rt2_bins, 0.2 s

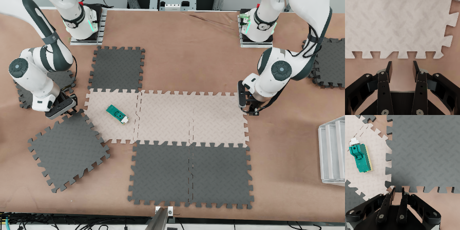R 534 -465 89, 9 7 -99, 62 -79 0, 25. L 500 407 73, 1 2 -100, -100 1 -1, 42. Camera 872 45 1041, -32 -2 -95, -2 100 -1

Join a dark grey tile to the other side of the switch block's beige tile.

0 143 127 129 128 128 156 255 128 128 128 128 128 128 132
